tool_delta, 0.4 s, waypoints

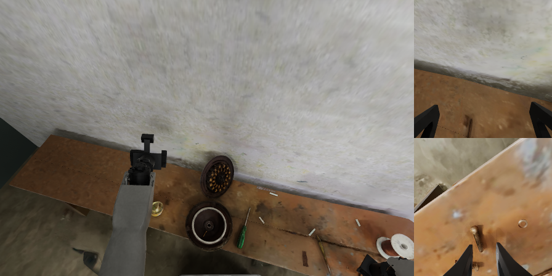R 649 1039 26, -2 100 1, -67 -2 74, 23. L -236 730 433, -9 62 78, 99 13 1, 89. Base. Camera 1063, -1 82 57, 100 1 0

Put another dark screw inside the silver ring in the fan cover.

R505495509501500504498 L500500500 B500500500
